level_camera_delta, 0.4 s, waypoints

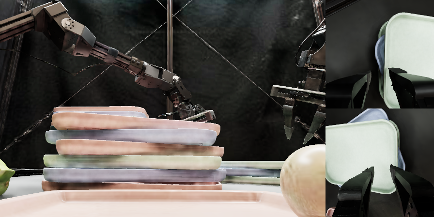R 299 -63 479, -15 89 44, 73 40 -56, 24. L 101 -27 602, 36 93 8, 81 -26 -53, 24. Camera 36, 0 -26 97, 100 -1 0

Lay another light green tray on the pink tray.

R514524490496498491500 L509490506502500496501
